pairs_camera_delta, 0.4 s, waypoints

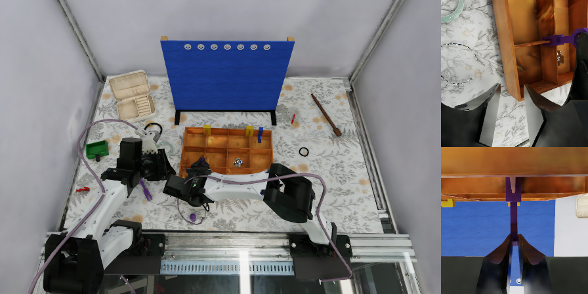R -63 55 979, 4 -30 95, -100 -5 2, 8. L -179 83 971, 46 -14 88, 88 -6 -47, 32. Camera 981, 0 -50 -87

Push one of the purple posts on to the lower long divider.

R: position x=+1 y=-3 z=-9 rotation rx=-1.0 ry=+0.0 rz=+0.0 grip=+33 | L: position x=-11 y=+28 z=-4 rotation rx=-10.1 ry=-11.6 rz=-7.7 grip=+21
